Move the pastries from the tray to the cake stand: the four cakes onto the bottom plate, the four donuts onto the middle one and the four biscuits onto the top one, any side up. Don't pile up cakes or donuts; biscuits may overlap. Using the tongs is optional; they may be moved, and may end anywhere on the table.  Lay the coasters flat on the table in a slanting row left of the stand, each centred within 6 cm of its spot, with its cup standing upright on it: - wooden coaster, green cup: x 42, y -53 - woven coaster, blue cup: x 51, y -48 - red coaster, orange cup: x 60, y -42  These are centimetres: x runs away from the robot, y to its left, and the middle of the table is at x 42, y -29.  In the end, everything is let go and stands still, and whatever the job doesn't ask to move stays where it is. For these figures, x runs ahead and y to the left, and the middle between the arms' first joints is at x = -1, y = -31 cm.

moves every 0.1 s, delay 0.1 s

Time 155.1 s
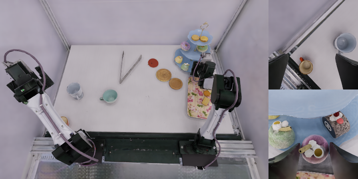C560 R603726417505542591600501495051 L381665346446562557573501568086

R494483511506494499490
R494483511506494499490
R494484511506495500490
R494484511506495500490
R494485510506495500490
R494488507505495500490
R494489507504495500490
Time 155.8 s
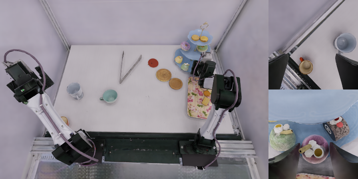C560 R603725418504540591600501495051 L381665346446562557573501568086

R494489507504495500490
R495489507504496500490
R495490506504496500490
R495490506504496500490
R495490506504496500490
R495490506504496500490
R495490506504496500490
R496490506504496500490
